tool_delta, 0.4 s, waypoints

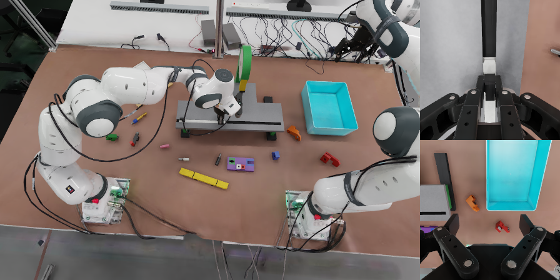R 593 686 674, 0 100 -8, 100 0 -4, 88. L 59 969 544, 0 100 0, -4 0 -100, 15. Camera 1113, 1 91 41, 100 -1 0

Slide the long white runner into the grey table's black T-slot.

L510499502500498500485
